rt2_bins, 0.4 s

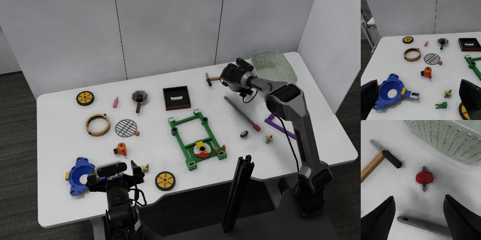R 489 -214 70, 37 -36 -86, -77 -63 -7, 60. L 116 309 264, 89 4 -45, 2 -100 -6, 100. Camera -433 230 1231, 57 -12 -81, -21 -98 0

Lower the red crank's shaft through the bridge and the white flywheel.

0 128 128 128 128 128 128 104 128 128 128 128 128 128 0
